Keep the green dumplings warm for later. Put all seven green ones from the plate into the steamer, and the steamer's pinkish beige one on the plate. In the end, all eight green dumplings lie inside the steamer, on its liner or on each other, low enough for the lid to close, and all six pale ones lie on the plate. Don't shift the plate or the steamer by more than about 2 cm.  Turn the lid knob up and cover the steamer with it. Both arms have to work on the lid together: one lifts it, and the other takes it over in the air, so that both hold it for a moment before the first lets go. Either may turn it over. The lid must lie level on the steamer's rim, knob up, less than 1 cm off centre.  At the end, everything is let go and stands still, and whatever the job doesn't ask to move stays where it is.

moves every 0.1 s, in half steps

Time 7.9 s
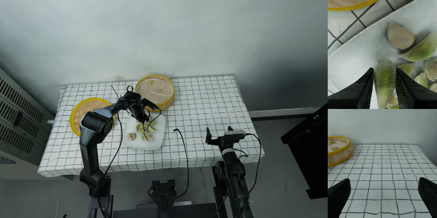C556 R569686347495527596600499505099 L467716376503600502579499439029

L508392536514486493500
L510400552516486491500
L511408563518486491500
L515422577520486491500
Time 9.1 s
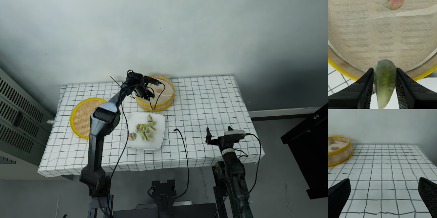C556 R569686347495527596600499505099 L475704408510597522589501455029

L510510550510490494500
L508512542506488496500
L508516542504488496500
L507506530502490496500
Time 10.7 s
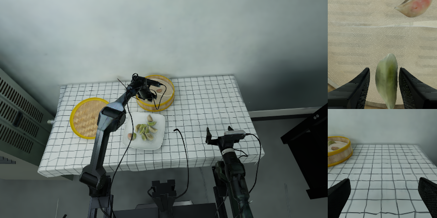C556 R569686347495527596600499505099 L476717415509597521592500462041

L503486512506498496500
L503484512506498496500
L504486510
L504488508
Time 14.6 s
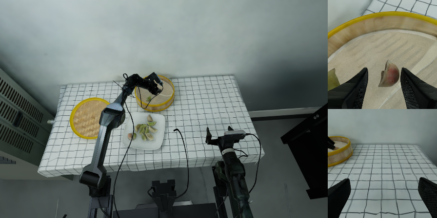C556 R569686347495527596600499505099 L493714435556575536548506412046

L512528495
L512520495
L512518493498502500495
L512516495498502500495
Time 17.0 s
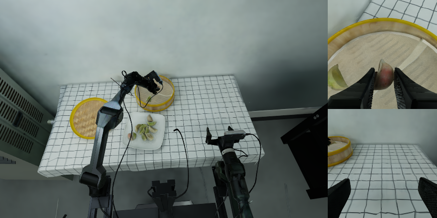C556 R569686347495527596600499505099 L491705429553577535548507413026

L456446446495490516500
L457458442495490516500
L455468436495490516500
L455476434495490514500
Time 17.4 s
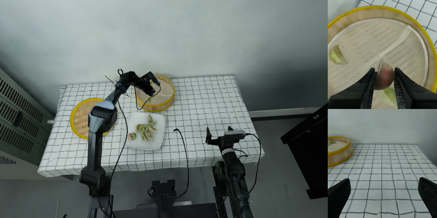C556 R569686347495527596600499505099 L484699418544583533551507414026

L455484434495492514500
L455488434495492512500
L455492432495492512500
L453492432497490514500
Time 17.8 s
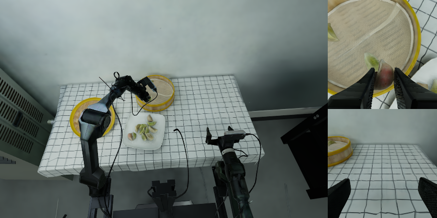C556 R569686347495527596600499505099 L478698407538587530552506415026

L453496434497490514500
L455500434497490514500
L455510436495492516500
L457518436493490516500
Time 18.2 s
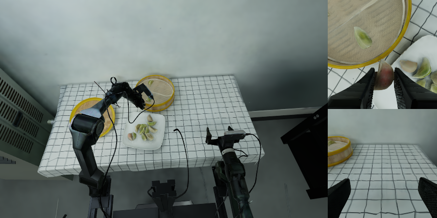C556 R569686347495527596600499505099 L470699393529592527555507417026

L460532444493490518500
L462544450493488520500
L475532471497492514500
L483534485497492514500
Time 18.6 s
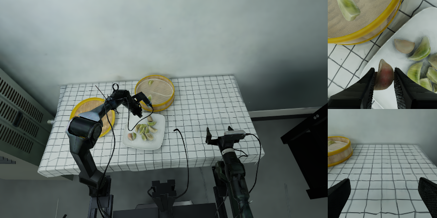C556 R569686347495527596600499505099 L465706384519596523558508419026

L488536495499492512500
L490540498499492512500
L492536498498494510500
L494534502498496508500
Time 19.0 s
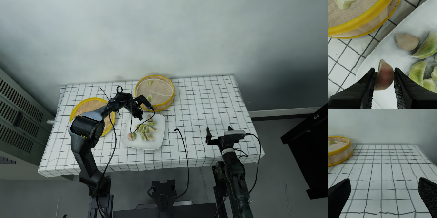C556 R569686347495527596600499505099 L464711383513597522560510421026

L496532504500496506500
L496532506
L496528506
L496526504
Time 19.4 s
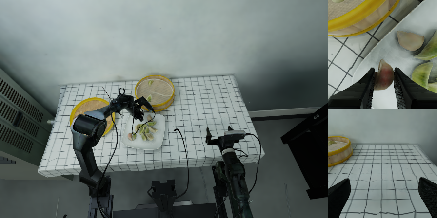C556 R569686347495527596600499505099 L464715383511597522560511421026

L496524504500498504500
L498524504
L498524504
L496516506500498502514
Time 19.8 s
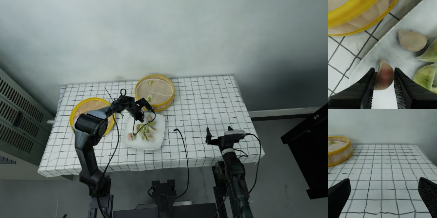C556 R569686347495527596600499505099 L464718383510597521561511421028

L496510504500498502512
L496508504500498502507
L496506504
L496506504
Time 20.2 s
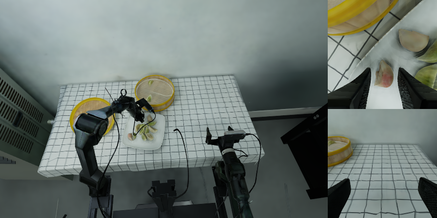C556 R569686347495527596600499505099 L464718383510597521561511422037

L496506504
L498504504
L500502504
hold
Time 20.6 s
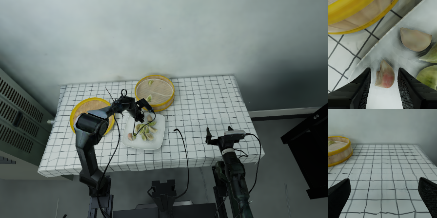C556 R569686347495527596600499505099 L463719383509597521561511422037

hold
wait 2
L500478500
L500458498
L505448484492508504500
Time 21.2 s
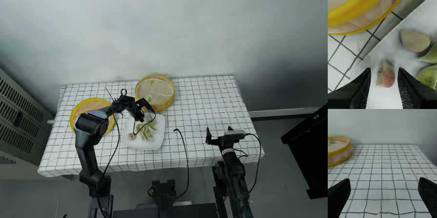C556 R569686347495527596600499505099 L463717383509597521561511422037

L511442472482516507500
L520458457478520509500
L524474449480520507500
L522486451484516505500
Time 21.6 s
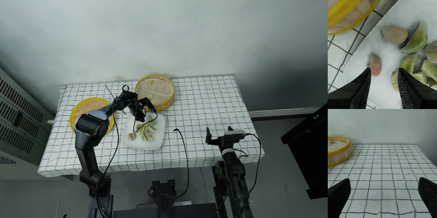C556 R569686347495527596600499505099 L466713377506599510554505416037

L515488469492512504500
L513488475494508502500
L511488478496508502500
L511488478496506502500
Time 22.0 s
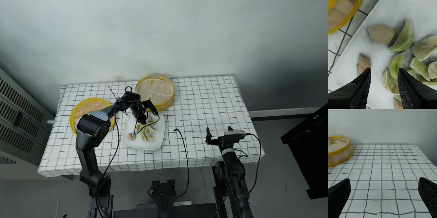C556 R569686347495527596600499505099 L469713374505600506551503414037

L509490478496506502500
L509490478496506502500
L507490478496504502500
L507492478496504502500
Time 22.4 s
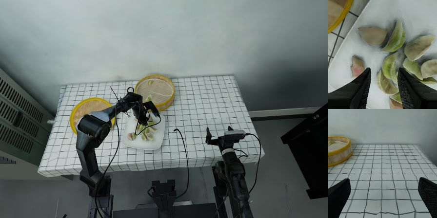C556 R569686347495527596600499505099 L471713372505600505548502412037

L503492480
L499492484
L497492488
L495492488
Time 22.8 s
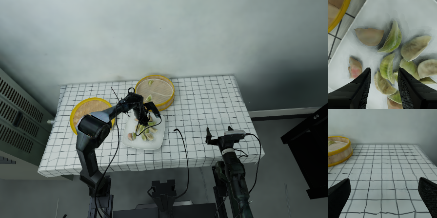C556 R569686347495527596600499505099 L472712371504600504548502412037

L495494488
L496496490
L498498494
hold
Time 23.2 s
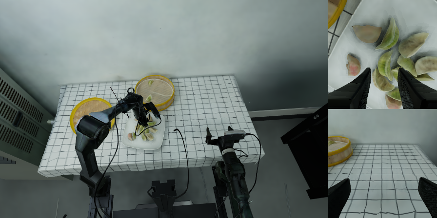C556 R569686347495527596600499505099 L471712370504600503547501412037

hold
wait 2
L500516500500500500495
L500532500500502500495
L502528502
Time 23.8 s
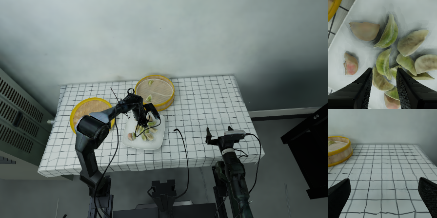C556 R569686347495527596600499505099 L471713369503600502547500412033

L504534506
L504536506
L504540506
L504532504
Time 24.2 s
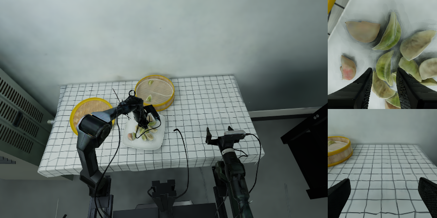C556 R569686347495527596600499505099 L471717369503600503548501412033

L504528504
L506526504
L506528504
L504530502
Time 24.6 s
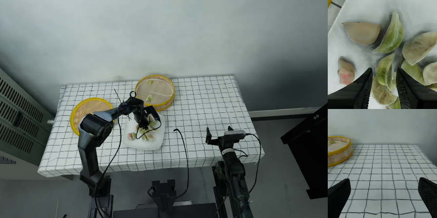C556 R569686347495527596600499505099 L471720369503600503548501412033

L504530502
L504526502
L504520502
L504516502
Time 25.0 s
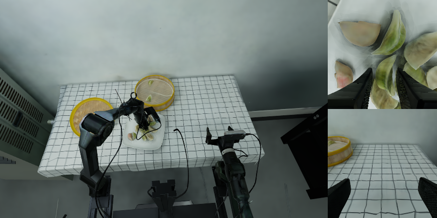C556 R569686347495527596600499505099 L471722369503600503547501412033

L504512502498502498495
L504512502498502498495
L504512502498502498492
L504510502500500498492
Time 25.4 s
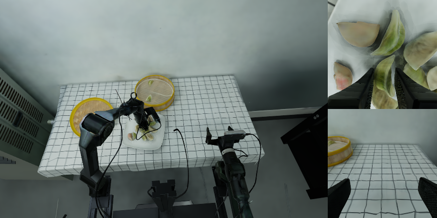C556 R569686347495527596600499505099 L471722369503600503546501411028

L504508502500500498492
L504508502498500500492
L502508502500500500495
L502508500500498500495
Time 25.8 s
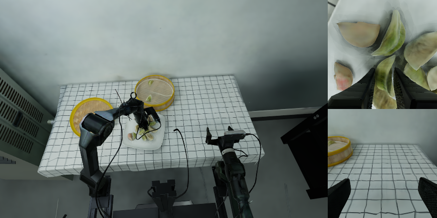C556 R569686347495527596600499505099 L471722369504600503546501411025

L502508502500498500506
L502508502
L502506502
L502506502
L502506500
L502506502
L502506502
L502506502
L502508502
L502508502
L502506502
L502506502
L502508502
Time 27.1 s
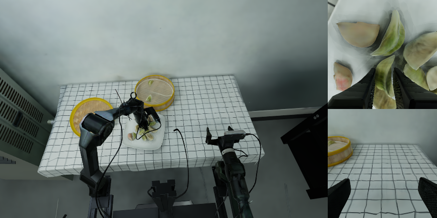C556 R569686347495527596600499505099 L471722369504600502546500411023

L502508502
L502508502
L502484502
L500462502
L502436504506494494500
L502412508510488490500
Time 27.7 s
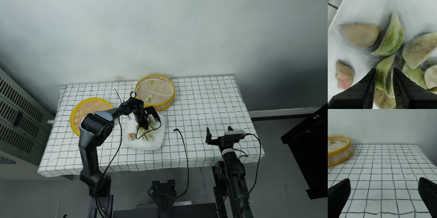C556 R569686347495527596600499505099 L471719369505600503547501412023

L503398518517484487500
L505394528519480485500
L506402544521478483500
L508408556521476481500
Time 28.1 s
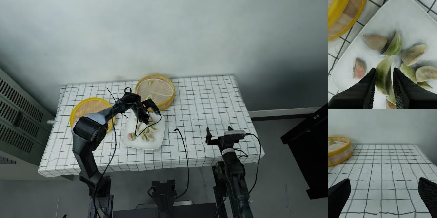C556 R569686347495527596600499505099 L473708373511599511554504416023

L509420566521476481500
L511430575519478481500
L512444581519478483500
L514458585519480485500
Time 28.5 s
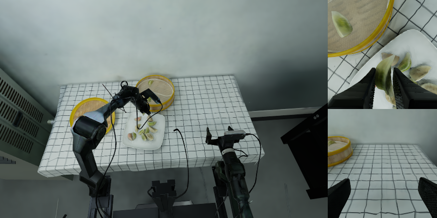C556 R569686347495527596600499505099 L476700384519596521563505422023

L516470587519480485500
L516472589519482485500
L516472591519482485500
L514470591519482485500
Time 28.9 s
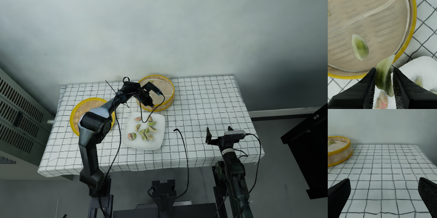C556 R569686347495527596600499505099 L480700399523592531570506429023

L514470591517482485500
L514470591517482485500
L514468591519480485500
L514468591519480485500
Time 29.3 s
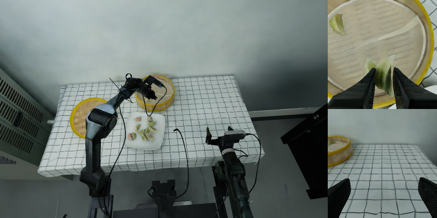C556 R569686347495527596600499505099 L484700413527588540577506436023

L514468591519482487500
L512468591517484487500
L510470589517484487500
L508474588519484489500
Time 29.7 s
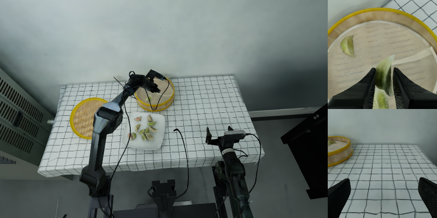C556 R569686347495527596600499505099 L488701427529583548582504443023

L508482584519482487500
L508488584519480487500
L501482560516486491500
L500486550517484489500
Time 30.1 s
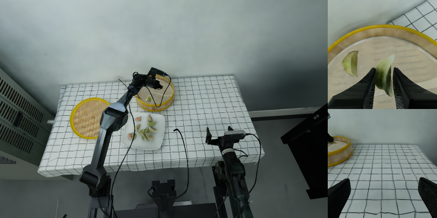C556 R569686347495527596600499505099 L490706437530578555586502450023

L500486546517484489500
L502486548519482487500
L498480536514486491500
L499480524512490495500
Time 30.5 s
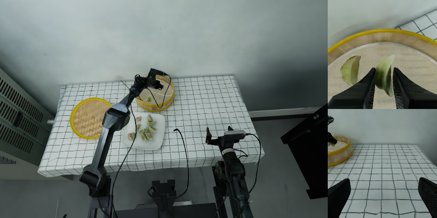C556 R569686347495527596600499505099 L490710442529574560590500457023

L497478518512492495500
L497478516512494495500
L499482512510496496500
L500484510508496496500
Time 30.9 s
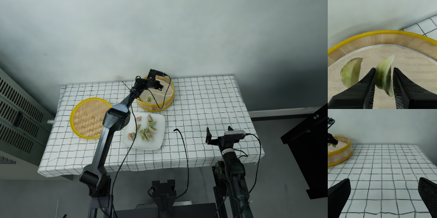C556 R569686347495527596600499505099 L490712444529572564591500459023

L500486510506496496500
L502488508506496496500
L502488506506496498500
L500488504504496498514
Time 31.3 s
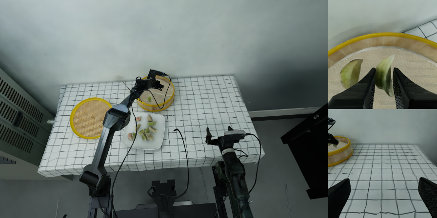C556 R569686347495527596600499505099 L490713446529569566592499461025

L500488502504498500512
L500486500502500500507
L500478502
L498474502
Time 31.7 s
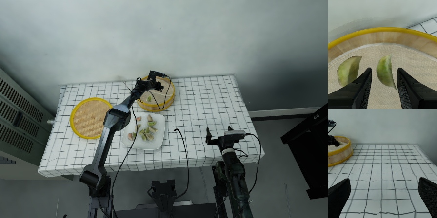C556 R569686347495527596600499505099 L490715445529570565592498461035

L500472502
L500474502
L500474502
L500478502
L500486502
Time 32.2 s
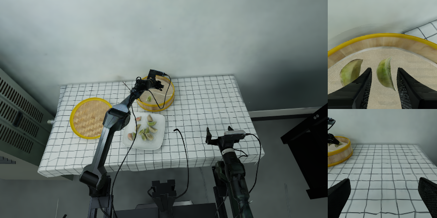C556 R569686347495527596600499505099 L491712446529569566592499461035

L500496500
hold
hold
L496476494
L496454490
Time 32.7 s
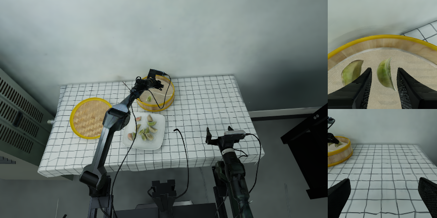C556 R569686347495527596600499505099 L490710445529569567592499461035

L493444476494512510500
L492446466489526520500
L490460446485536525500
L491468432483538525500
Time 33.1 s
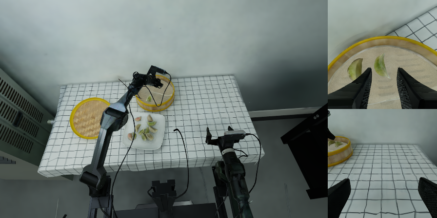C556 R569686347495527596600499505099 L490701439530575559585506448035

L487478421485534521500
L486494415485530519500
L486506411483528519500
L488512409483528519500
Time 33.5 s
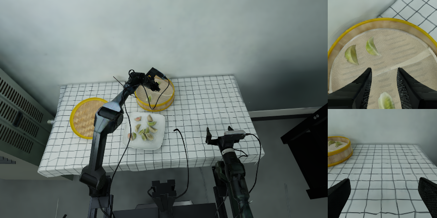C556 R569686347495527596600499505099 L488698426530582548574511434035

L492512408483530519500
L494510406483532519500
L498510406483534519500
L496510404483534519500
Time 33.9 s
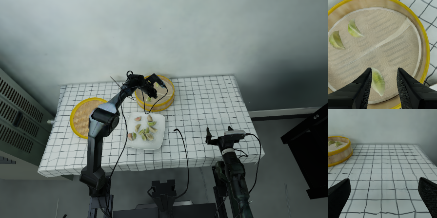C556 R569686347495527596600499505099 L486698412528589536561513421035

L496512404483534519500
L494512404483534521500
L492516406483534523500
L490520405483534523500
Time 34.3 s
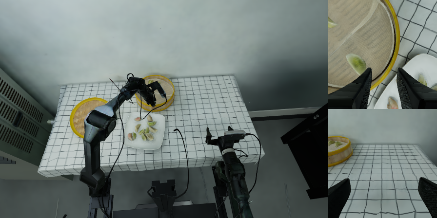C556 R569686347495527596600499505099 L485698397524594525544512411035

L488528407483534523500
L488534407481536525500
L491528436487526517500
L492532444487524517500
